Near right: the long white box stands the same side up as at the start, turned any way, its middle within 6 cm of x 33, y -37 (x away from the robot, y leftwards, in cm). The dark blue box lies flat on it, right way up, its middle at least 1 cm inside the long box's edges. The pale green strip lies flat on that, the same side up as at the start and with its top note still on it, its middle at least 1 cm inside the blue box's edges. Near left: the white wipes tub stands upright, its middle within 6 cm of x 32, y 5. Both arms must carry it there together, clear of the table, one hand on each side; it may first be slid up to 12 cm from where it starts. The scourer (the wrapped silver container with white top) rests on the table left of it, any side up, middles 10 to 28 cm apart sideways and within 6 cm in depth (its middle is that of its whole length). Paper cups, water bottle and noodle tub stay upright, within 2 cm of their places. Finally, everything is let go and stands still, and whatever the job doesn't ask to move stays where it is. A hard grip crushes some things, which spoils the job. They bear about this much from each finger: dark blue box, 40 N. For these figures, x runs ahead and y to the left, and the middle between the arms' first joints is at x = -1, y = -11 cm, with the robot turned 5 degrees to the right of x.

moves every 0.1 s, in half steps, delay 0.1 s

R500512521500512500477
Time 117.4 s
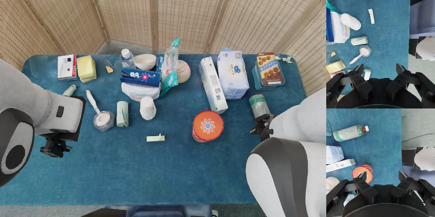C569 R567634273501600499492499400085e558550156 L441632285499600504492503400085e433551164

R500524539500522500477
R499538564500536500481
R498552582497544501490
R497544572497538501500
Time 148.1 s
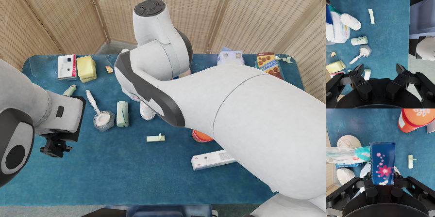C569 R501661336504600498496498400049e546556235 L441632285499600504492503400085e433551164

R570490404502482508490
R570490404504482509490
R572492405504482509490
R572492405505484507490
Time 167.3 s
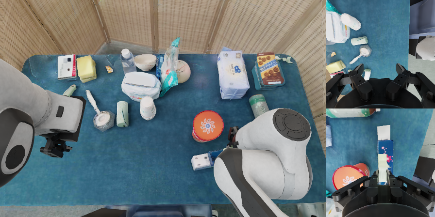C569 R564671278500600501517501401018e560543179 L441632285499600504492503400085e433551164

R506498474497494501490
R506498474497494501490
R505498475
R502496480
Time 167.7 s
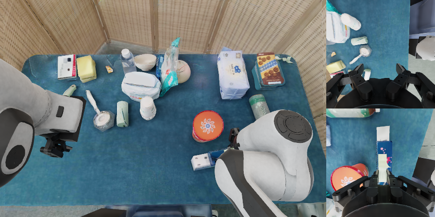C569 R564671277500600501518501402018e560543178 L441632285499600504492503400085e433551164

R498496487
R496496495
R496498500
R496502502
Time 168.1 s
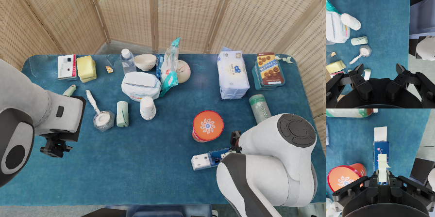C569 R565671275500600500520500402018e559543175 L441632285499600504492503400085e433551164

R496502502
R496502502
R498502503
R498502503
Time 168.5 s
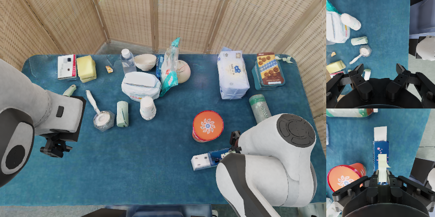C569 R565670274500600500520500402018e559543175 L441632285499600504492503400085e433551164

R498502503
R501502503
R501502503
R501502503
R500514504
R500524504
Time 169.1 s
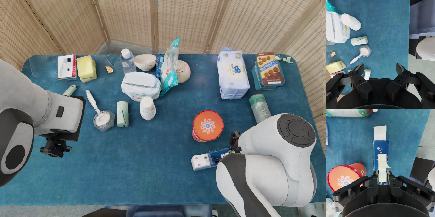C569 R564671274500600500519500402018e559543176 L441632285499600504492503400085e433551164

R500530507
R500528512
R500526512
R500524512
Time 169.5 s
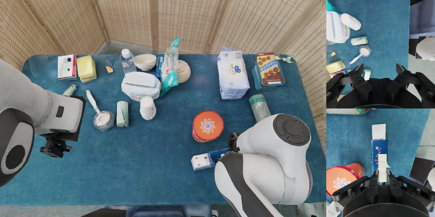C569 R564674274500600498519498402018e559543179 L441632285499600504492503400085e433551164

R500522512
R500522512
R498522511
R499516509
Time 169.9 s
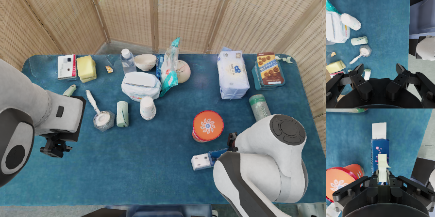C569 R564677274500600497519498402018e560542182 L441632285499600504492503400085e433551164

R499512509
R499508509505500499490
R499504509507500500490
R499504509507500500490
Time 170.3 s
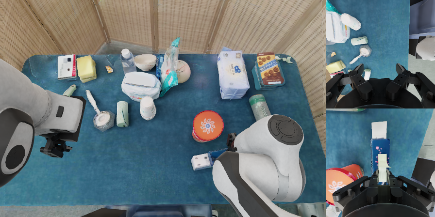C569 R564678274500600497519497402018e560542184 L441632285499600504492503400085e433551164

R500502507507500500490
R500504504
hold
hold
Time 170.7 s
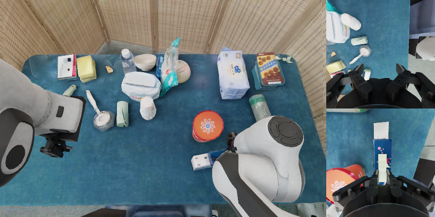C569 R564678275500600500519500402018e560542184 L441632285499600504492503400085e433551164

hold
hold
hold
R499500497500500500540 L504512521500498496500
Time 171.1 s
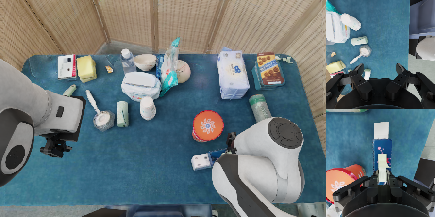C569 R564678275500600500519500402018e560542184 L441632285499600504492503400085e433550165

R499498497498500499540 L507526539501498491500
R499498497498500499540 L513540565499496486500
R500498500500500500540 L516552584498494483500
R500496500500500500540 L517556593498496480500
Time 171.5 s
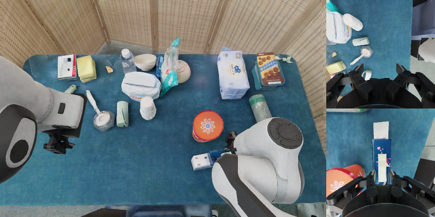C569 R564679275500600500519500402046e560542184 L441636290503600504494504400085e433548170

R500480500500500500539 L520556600498496480500
R500464500500500500530 L520556604498498480500
R500448500500500500521 L521554607498496480500
R499452497498500499512 L516540584497498485500
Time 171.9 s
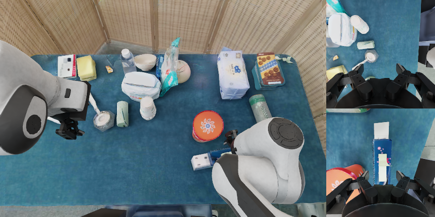C569 R564677275500600501519501402081e560542182 L444644301512599503498504400085e433544185

R494432503 L515540585497498485500
R489416507 L518542589500498484500
R483400513 L519546599501498482500
R487416511 L513538581501498487500
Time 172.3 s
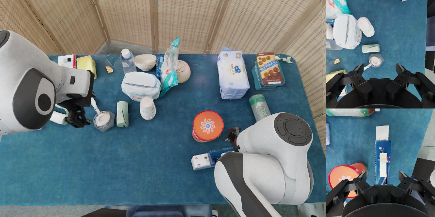C569 R564668277500600501520501402085e559543176 L446650311520598502500502400085e433542199

R468428523498504503500 L513542584501498487500
R450442534496506507500 L515544590502498485500
R435446548494508510500 L516550600501498482500
R446458540493506508500 L512542583501498487500
